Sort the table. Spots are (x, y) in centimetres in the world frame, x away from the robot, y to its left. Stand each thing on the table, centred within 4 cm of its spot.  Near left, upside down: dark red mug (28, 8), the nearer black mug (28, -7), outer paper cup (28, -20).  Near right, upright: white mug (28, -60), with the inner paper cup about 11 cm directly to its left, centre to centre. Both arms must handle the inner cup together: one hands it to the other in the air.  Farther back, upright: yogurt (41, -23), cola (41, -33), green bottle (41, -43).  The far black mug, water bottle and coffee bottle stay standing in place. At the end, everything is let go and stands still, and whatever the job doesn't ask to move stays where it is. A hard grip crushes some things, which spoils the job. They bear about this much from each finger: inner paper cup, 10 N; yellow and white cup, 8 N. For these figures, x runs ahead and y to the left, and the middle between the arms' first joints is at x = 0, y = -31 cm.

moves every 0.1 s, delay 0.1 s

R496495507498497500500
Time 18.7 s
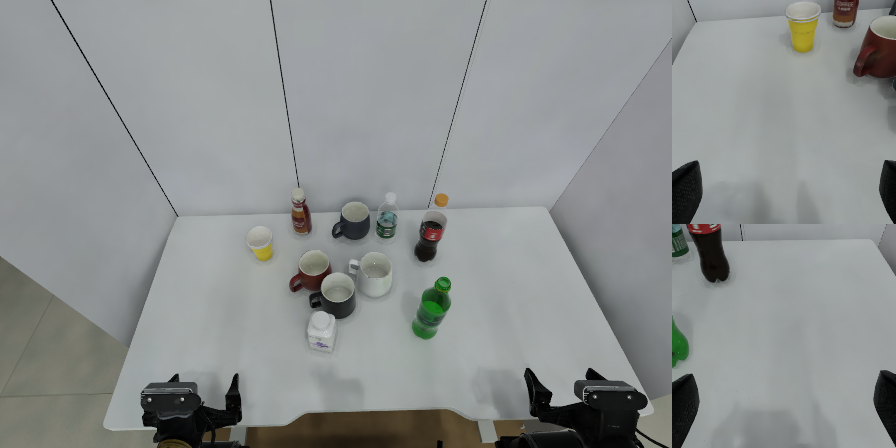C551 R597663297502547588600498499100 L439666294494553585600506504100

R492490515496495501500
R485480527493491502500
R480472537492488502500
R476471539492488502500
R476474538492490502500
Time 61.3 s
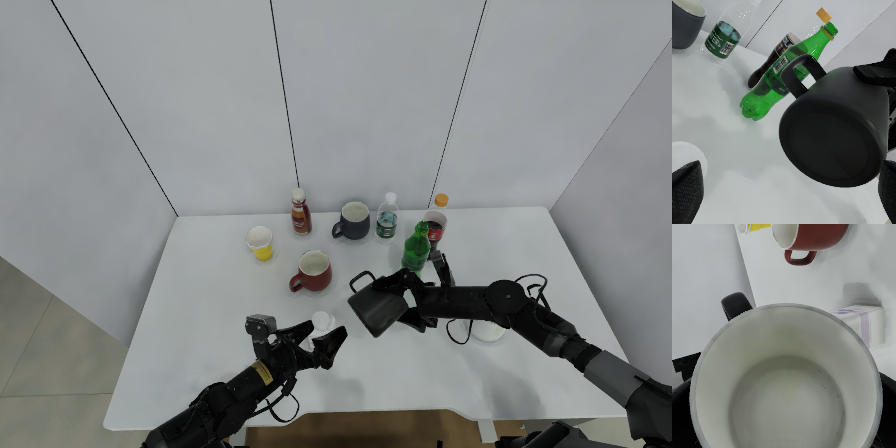C551 R522659330416547527541587473088 L494662316569524568562431462098

R511497485481513512490 L523494488493502475500
R509498487483512511490 L520493488494502477500
R506497492487510508490 L514494491496501482500
R504497494490508507490 L511496493496501486500
R503497495492507506490 L510497495496501488500
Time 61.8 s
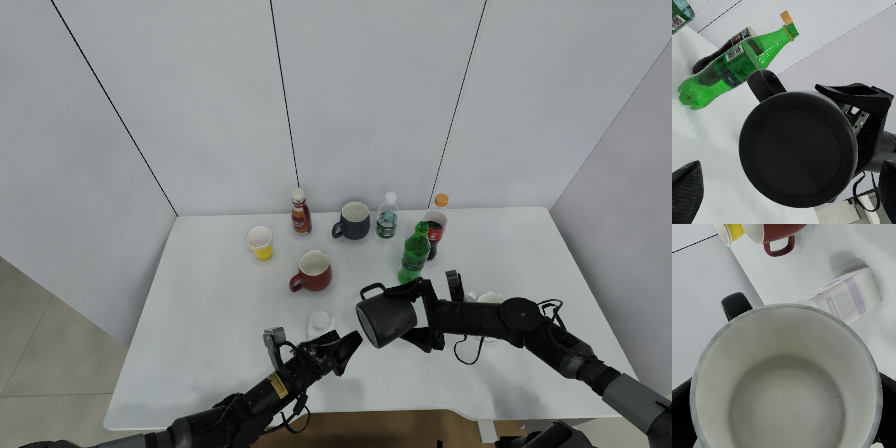C551 R526661325416545529526582448088 L503660312576507565537413467098

R502497494494506506490 L509498495497501490500
R501496495494505505490 L508498495497501491500
R500496496495504505490 L508499495498501492500
R500496496495504505490 L508500496497501492500
R501496495495504505490 L508500496497501492500
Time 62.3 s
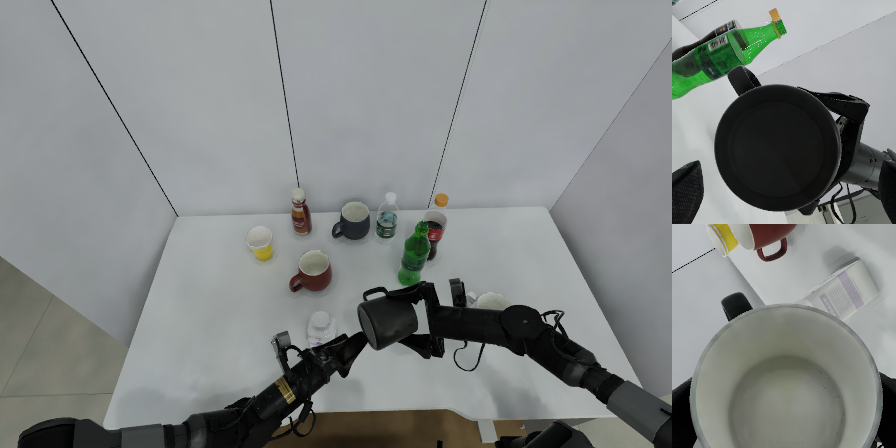C551 R527662323416545531520578440088 L507659311577501564526408470098

R501495497497503504490 L505499497498501494500
R501494498498502503490 L503499497499501497500
R501494499500502503490 L501501498
R501494499500501503490 L501501498
R501494499 L501501498
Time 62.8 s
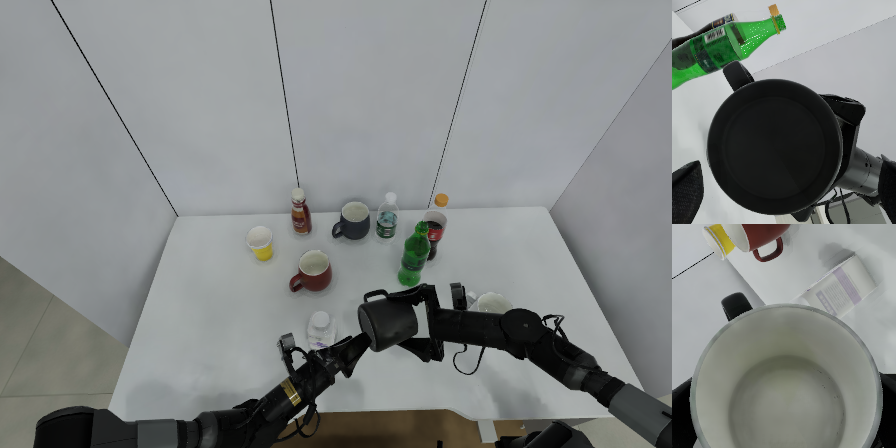C551 R527663323416545531517576437088 L509660310577499564522406472098

R500493500 L500501498
R500493499
R501493499
R501493499
R500493499
R500493499
R501493499 L501499499
R501493500 L501499499
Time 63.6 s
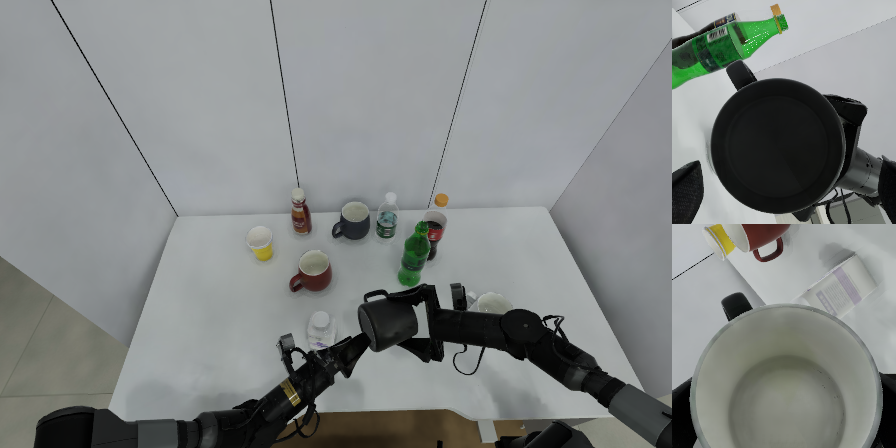C551 R527663323416545531517576437088 L509661310577499564522406473098

R500493499
R500493499
R500493499
R501493500 L506502505501500499500
R501493499 L510505511501499498500
R500493499 L514502515501499497500
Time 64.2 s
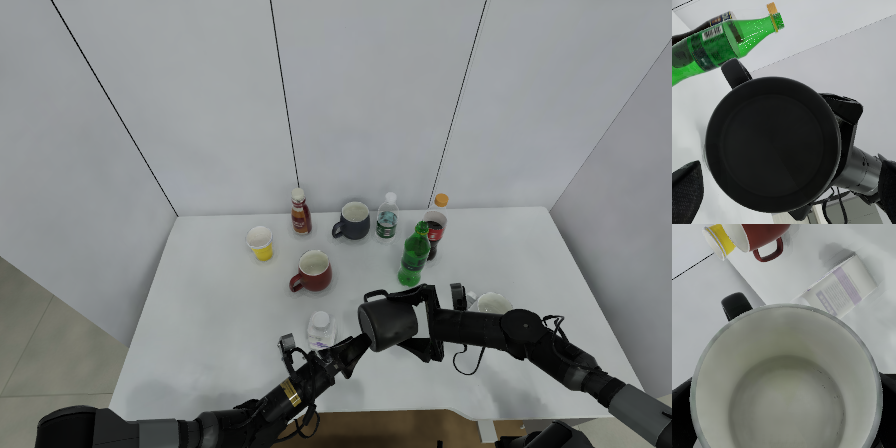C551 R527663323416545531517576437088 L509661310578498563521406472098

R500493499 L515499515
R501493500 L514494513
R500493499 L512494511
R500493499 L510495509
R501493499 L509495508
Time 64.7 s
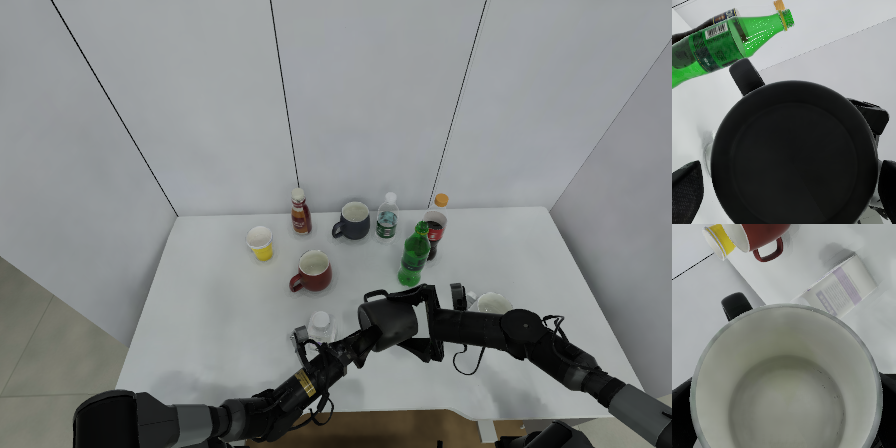C551 R527663323416545531517576437088 L514663315577498563521406472098

R501493499 L508494508
R501493500 L508494508
R500493499 L508494508
R500493499 L506495506
R500493499 L503495504
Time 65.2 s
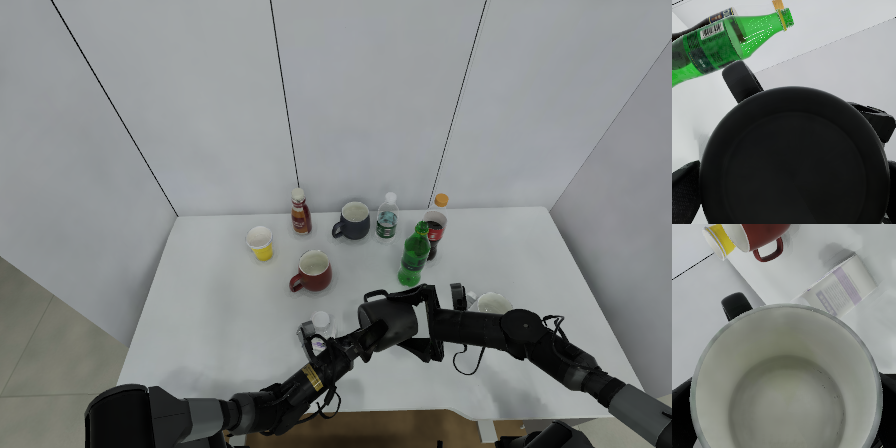C551 R527663323416545531517576437088 L517663317577498563520406472098

R501493499 L502496503501500499484
R501493499 L502496503501500499484
R500493499 L502496503501500499490
R500493499 L501496502501499499489
R500493499 L501496502501499499489
